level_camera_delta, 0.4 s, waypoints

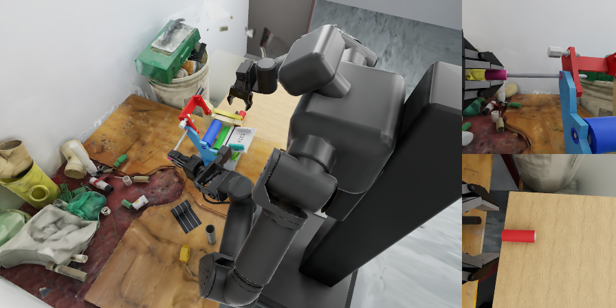R 33 933 928, -11 99 7, 92 13 -37, 70. L -201 810 560, -80 12 59, 12 99 -4, 18. Camera 1028, 0 82 58, 100 0 0

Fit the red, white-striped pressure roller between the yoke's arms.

R505552514493504488501 L500500500500500500482
